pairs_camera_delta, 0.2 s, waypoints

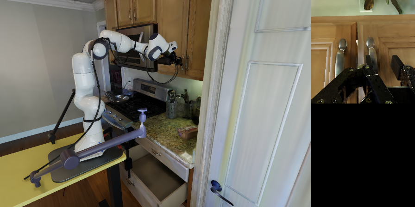R 197 -328 1295, 62 38 69, -63 -29 72, 37. Camera 725, 0 -94 -34

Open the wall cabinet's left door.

position x=+13 y=-7 z=-1 rotation rx=-0.9 ry=+0.1 rz=-1.8 grip=-1
